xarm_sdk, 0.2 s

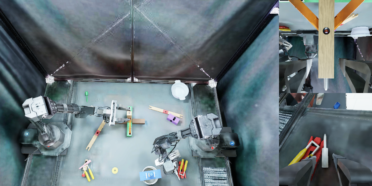R -169 -260 34, -57 -50 -65, -38 86 -33, 25. L 122 13 149, -1 -96 -29, 100 0 -1, 50. Camera -253 -18 1228, 43 -3 -90, 1 -100 3
right.set_servo_cartesian([-169.5, -260.0, 34.2, -153.2, -43.0, -175.1])
right.set_gripper_position(347)
left.set_servo_cartesian([121.5, 13.1, 148.6, -179.0, 73.1, 90.8])
left.set_gripper_position(687)

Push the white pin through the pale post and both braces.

right.set_servo_cartesian([-171.0, -263.1, 29.3, -153.0, -43.0, -175.3])
right.set_gripper_position(364)
left.set_servo_cartesian([121.6, 13.2, 148.5, -178.8, 73.1, 90.9])
left.set_gripper_position(696)
